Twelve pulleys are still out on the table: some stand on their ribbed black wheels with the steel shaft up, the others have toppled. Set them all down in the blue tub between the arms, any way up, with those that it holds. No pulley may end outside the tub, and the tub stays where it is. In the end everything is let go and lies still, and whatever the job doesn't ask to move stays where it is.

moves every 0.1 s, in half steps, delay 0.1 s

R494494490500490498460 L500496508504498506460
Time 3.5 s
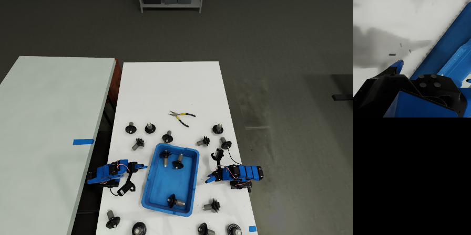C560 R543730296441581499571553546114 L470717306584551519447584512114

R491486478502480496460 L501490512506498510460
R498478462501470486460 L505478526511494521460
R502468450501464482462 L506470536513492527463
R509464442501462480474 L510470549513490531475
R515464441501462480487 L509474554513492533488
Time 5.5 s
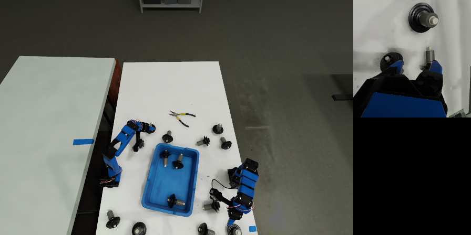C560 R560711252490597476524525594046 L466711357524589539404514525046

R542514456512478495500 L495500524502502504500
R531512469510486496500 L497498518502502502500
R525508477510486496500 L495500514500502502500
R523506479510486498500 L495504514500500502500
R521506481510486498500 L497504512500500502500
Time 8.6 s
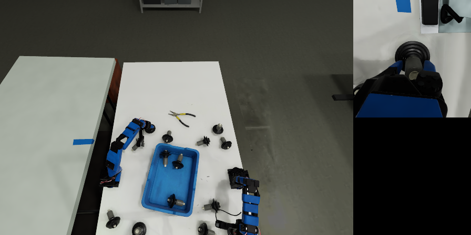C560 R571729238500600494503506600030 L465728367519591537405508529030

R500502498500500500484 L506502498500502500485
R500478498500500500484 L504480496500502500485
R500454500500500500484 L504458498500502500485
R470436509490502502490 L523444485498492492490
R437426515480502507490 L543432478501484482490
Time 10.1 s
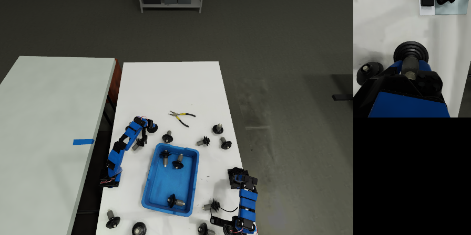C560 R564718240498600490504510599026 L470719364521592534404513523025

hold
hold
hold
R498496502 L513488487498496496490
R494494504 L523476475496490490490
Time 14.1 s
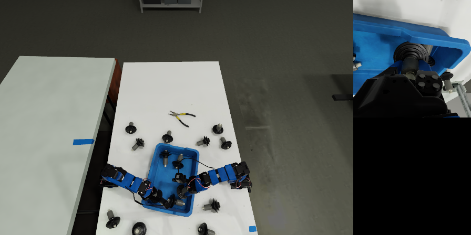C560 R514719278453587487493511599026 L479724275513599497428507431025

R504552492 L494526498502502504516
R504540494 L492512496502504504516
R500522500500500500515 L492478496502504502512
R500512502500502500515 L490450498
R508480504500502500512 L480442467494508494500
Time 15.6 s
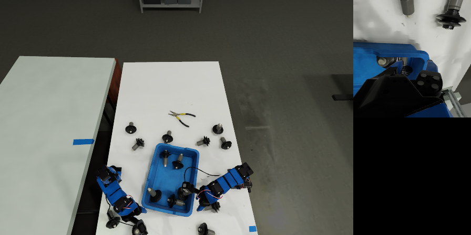C560 R527711264470593481502520598040 L466711251524594475419504441040

R543516436501506476500 L480514463494510502500
R530516457503504482500 L485514475498506502500
R532524459505504482500 L487514481500506502500
R538530452505510480500 L487514479500506502500
R545530444507508480500 L485514477500508502500
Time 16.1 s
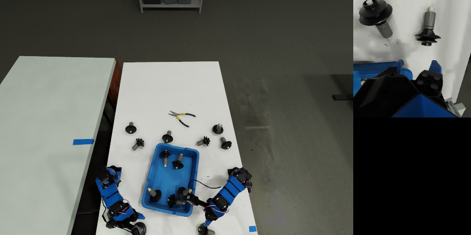C560 R535712251481596480510522597046 L463710244525591466417502444046

R534526462507506484500 L489514483500506502500
R525532471509506488500 L493518488
R523538473509510488500 L496520492
R523538477509508488500 L494522492504504502500
R517534481508506490500 L494522494504504502500
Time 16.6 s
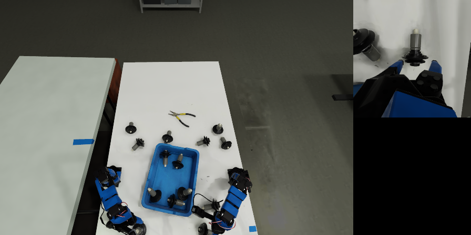C560 R543717242489598483518519597046 L462711241525589462416501446046

R513530485506506492500 L494522496506504504500
R513528489506506492500 L496520498506502504500
R512524491506504494500 L494522498506502504500
R508520494506504494500 L494520498506502504500
R506522496508504494500 L494522500508504504500
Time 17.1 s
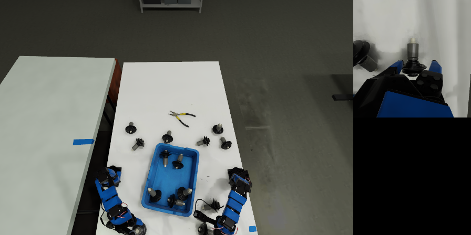C560 R545720238492599485521516596046 L462712240525588461415501447046

R504528498510502492500 L496524498508502504500
R506530500510502492500 L496526498508502504500
R506526502510502494500 L496524500508502504500
R504520502508502494500 L496520500506502504500
R504516502506504496500 L496520500506502504500
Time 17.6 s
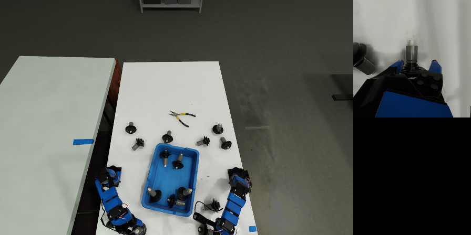C560 R545722237494599487522514597046 L462713239525589461415501447046

R504514504506504496500 L494518500506502504500
R504516504506502496500 L494518502508502504500
R504514502504502496500 L494516502508502504500
R502510502 L496512502506502502500
R504508502 L498506500
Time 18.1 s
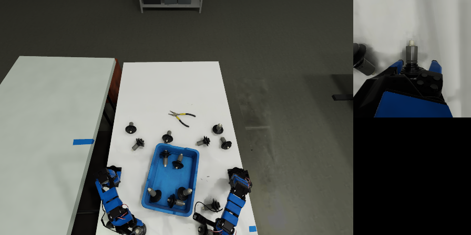C560 R545723237494599488523513597046 L462714239524589462415501447046

R502506502 L498506500
L498502500
hold
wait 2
R500524498506500496500 L502524496
R498548498510500494500 L506546490
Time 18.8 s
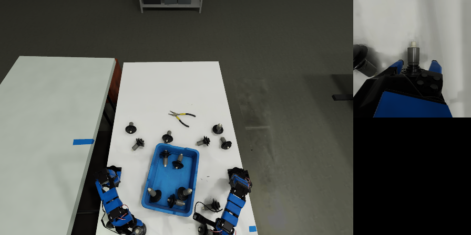C560 R546725238496599491523510597046 L461716239523590463415501448046

R500554498508500494500 L506550490
R498542496 L506542490
R500534498 L504534492
R502530502 L502528496
R498514496500500500463 L508512500500498500463
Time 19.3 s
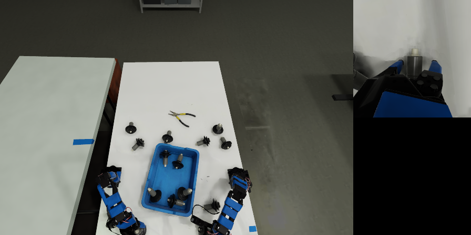C560 R545736237498600494523506597046 L463727237523590463415501448046

R499502488500498500463 L512502505500496500463
R498500492500498500475 L510498504498496500475
R500500498500500500485 L508500502498496500484
R500478500500500500485 L506476502498498500484
R500456500500500500485 L504454502498498500484
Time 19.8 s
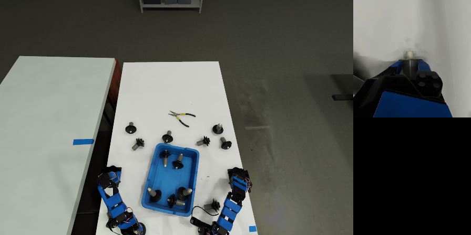C560 R545737236498600495523505597025 L463728237523591464415501447026

R490440504494510504490 L517430519504502496490
R478430505484520509490 L537404530505506488490
R471434515484524509490 L546408538501504484490
R471446517484524509490 L540432538499502486490
R475458517488520507490 L530448533501502488490
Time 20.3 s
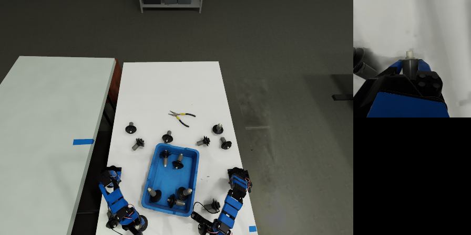C560 R543727238497600493533508594025 L467716245521595475413506452026

R479462513488514507490 L529450527499502488490
R484470507490510508490 L521460517494498490490
R484472509492510506490 L514474507492498492490
R484468509490512506490 L508482504494498494490
R482468509490514508490 L508482502492498494490
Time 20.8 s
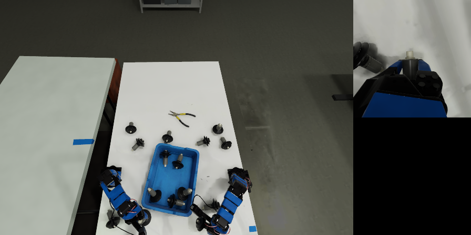C560 R540723241494599490543512590025 L470711249523595477412510454026

R484470509490512508490 L508482502492498494490
R486474509492510506490 L510482502492496494490
R486472509492510506490 L508482504494496494490
R486472507492508506490 L506486502496498496490
R486472507492508508490 L504490500
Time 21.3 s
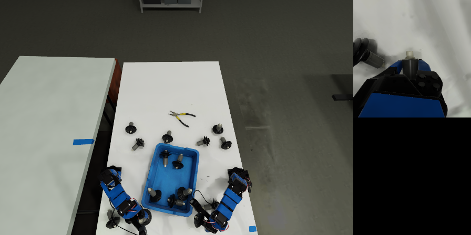C560 R537720243491599487549515586025 L471710249524594476412511453026

R490474504492506508490 L502494500
R492480502494504506490
R494482500494502506490
R496484502494502506490
R496484502494502504490
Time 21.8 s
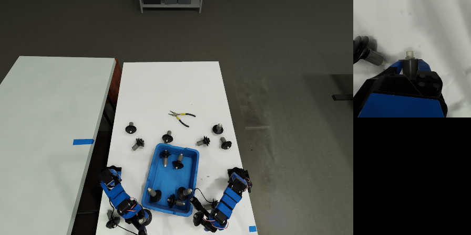C560 R537719244490599487551516584025 L471709249525594475412511453026

R494482500494502504490
R494488500496502504490
R498494502
hold
hold
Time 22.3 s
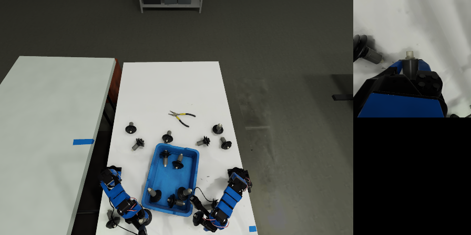C560 R536717244488598484552520583025 L471709249525594475412511453026

hold
hold
R492492508496508502490 L507492514504504496490
R483482517494518504490 L515484527506508494490
R475480525492524504490 L528486543512510493490
R471484529492526504490 L536492554516514493490
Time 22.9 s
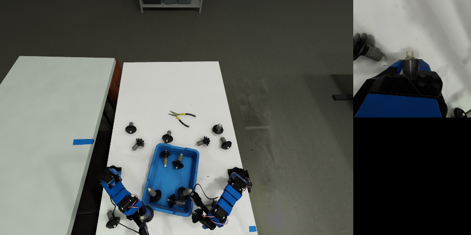C560 R534714246485597482558523578025 L473706253527594478411515458025

R471488529494524504490 L537496560518512495490
R475488527494524504490 L533506556518514499490
R475488525494524502490 L535518556520514501490
R473488525494524502490 L535528558520512505490
R481492517496516502490 L522520539514508505490
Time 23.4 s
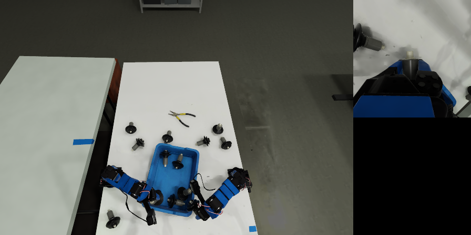C560 R527711254479596481574528561025 L483706269528595488407525474025

R485500521498516500490 L514526541514510509490
R483500527496520500490 L514536551516514509490
R480498535496524500490 L515544565515512513490
R485496519496516502490 L506532540512510511490
R481496527496522502490 L489536524507512512490
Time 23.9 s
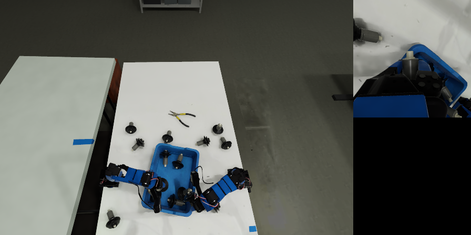C560 R523711260477596483583528548025 L487712281523597497403523487025

R472496543494534500490 L475552523511520519490
R469500555496540498490 L475558517507514516490
R474502553496538498490 L482556503504508510490
R478508553496538496490 L488546497502506506490
R479512557498538492490 L492536498
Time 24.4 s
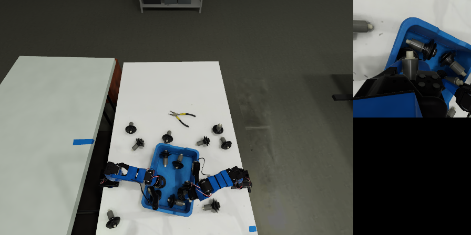C560 R517710272473596487594529518025 L483723286514599500401514499025

R481526559499538488490 L494520498500502502515
R481538559501538486490 L490512496500502504515
R486552551501532482490 L490488498500502504512
R486562545501528480490 L488472497
R488554533501520482490 L488474497
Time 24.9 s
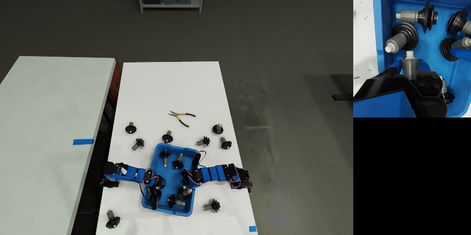C560 R513717286481598495597519486025 L483723286515599500401515499039

R497546524501518482490 L477472485498494504500
R505544520501518480490 L459464472496484508500
R505532514501510484490 L471478477498490506500
R504530506501504488490 L467492468498492508500
R506538502501504484490 L452494456496484510500
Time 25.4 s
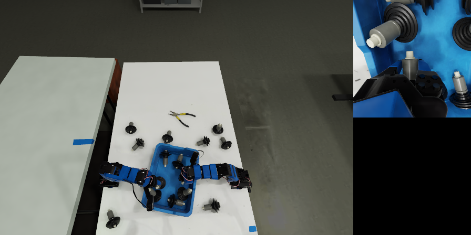C560 R513726292492600497596507472025 L478714283516599499402516490039

R506538502501504484490 L454496458496490510500
R502530502500500490490 L452506462497490512500
R502528500500500490490 L442512455497486514500
R502522500500500492490 L454514464499492512500
R504514498500498494516 L453514468499492512500
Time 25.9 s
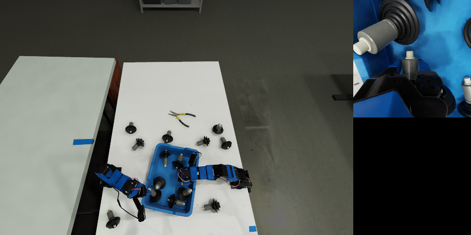C560 R513733292500600498595499470025 L468711272515599494404513476039

R506508498500500496516 L442516461499486512500
R506506498500500498513 L453514472502494510500
R502478498500498506500 L455514476504494510500
R500454498499498512500 L442514465501488512500
R501444516499494516500 L441514469502492510500
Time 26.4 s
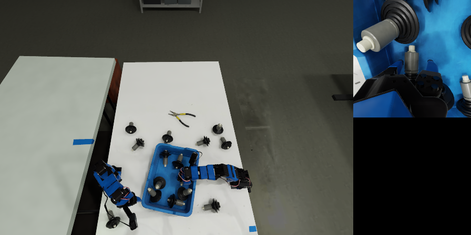C560 R512729292496600498595504470040 L457711263511599490407507464039

R509450532501490514500 L453512480504494510500
R508450542503490514500 L457512482506492508500
R508464552505490512500 L459514484506494508507
R509480564508488508500 L461514486508494508507
R509486568508490504500 L461514486508494508500
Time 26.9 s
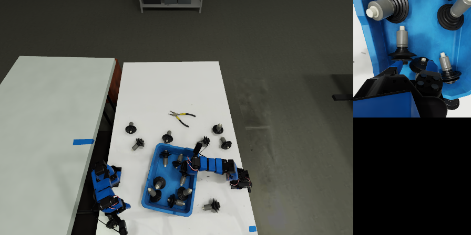C560 R513715302480598500595519476040 L446711257507599488410501457043

R506492546506494502500 L470514493510498506500
R512498547506494500500 L474514493510498506500
R519498559508488498500 L468516493510494506500
R523496571510492500500 L464518490512494507500
R516502547506494498500 L476516495512498505500
